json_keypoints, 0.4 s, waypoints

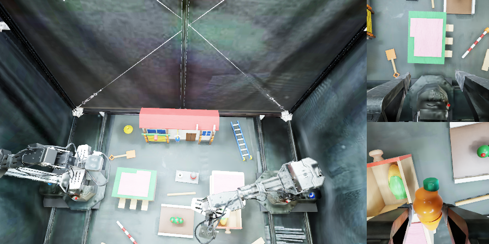R -99 -126 145, -1 -6 -100, 23 97 -6, 34. L 3 308 331, 0 -45 -89, -100 1 0, 64. Camera -216 4 1238, 43 -1 -90, 2 -100 2
{"right": {"points": [-98.1, -119.3, 265.2, -105.0, -152.3, 146.9, -92.9, -100.1, 143.8]}, "left": {"points": [3.5, 361.8, 437.8, -38.7, 308.3, 330.5, 45.0, 307.3, 330.7]}}

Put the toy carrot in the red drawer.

{"right": {"points": [-121.3, -210.0, 251.6, -122.0, -240.1, 133.5, -120.8, -197.5, 130.4]}, "left": {"points": [3.3, 361.6, 438.1, -39.2, 308.4, 330.7, 45.2, 307.4, 330.9]}}
